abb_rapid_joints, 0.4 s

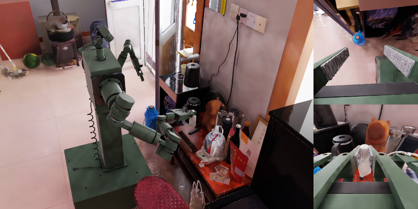R joints 149 -65 -16 96 -24 -56 -75, 590 -128 221, 87 34 -35, 37 -93 1, 18. L joints -110 -87 109 -138 -7 140 -23, 392 436 249, 27 0 -96, 0 -100 -1, 85. Camera -251 -1517 1385, 31 77 -56, 93 -37 0
T_ROB_R: MoveAbsJ [149.0,-64.9,-16.3,96.2,-24.4,-56.4,-75.2], vmax, fine, tool0;
T_ROB_R: g_MoveTo 18.1;
T_ROB_L: MoveAbsJ [-109.7,-86.6,108.7,-138.0,-6.6,140.2,-23.3], vmax, fine, tool0;
T_ROB_L: g_MoveTo 85.2;

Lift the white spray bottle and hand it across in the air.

T_ROB_R: MoveAbsJ [149.1,-75.2,-11.5,100.1,-16.7,-66.0,-85.5], vmax, fine, tool0;
T_ROB_R: g_MoveTo 0.0;
